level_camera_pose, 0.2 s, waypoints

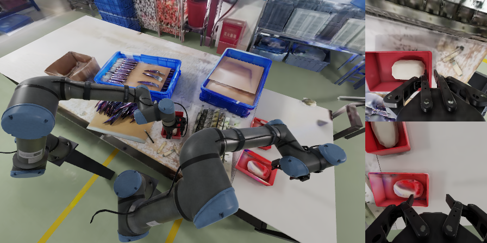R 525 788 165, 0 100 0, 85 0 -53, 88. L -79 827 413, 0 100 0, -10 0 -100, 22. Camera 882, 0 85 53, 100 0 0
R631697291500600500585500447088 L480707353500600500490500400022

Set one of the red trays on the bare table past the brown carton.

L480709353499600500490500400022
